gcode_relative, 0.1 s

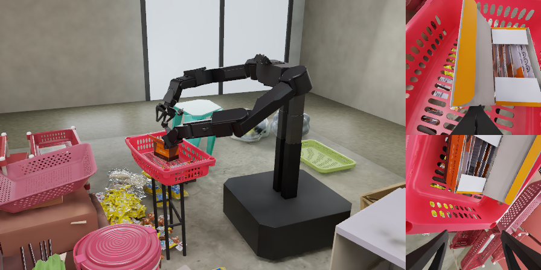R 589 -214 169, 50 18 -85, 64 58 50, 69. L 614 -32 86, 33 -64 -70, -90 -45 -1, 0. Camera 1013 1695 797, -31 -89 -34, -94 33 0

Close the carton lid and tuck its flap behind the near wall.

T1 G91 G1 X0.0 Y0.0 Z0.0 A0.0 B0.0 C0.0 S69.7
T2 G91 G1 X-7.5 Y-9.4 Z5.9 A0.1 B0.0 C-0.3 S0.0
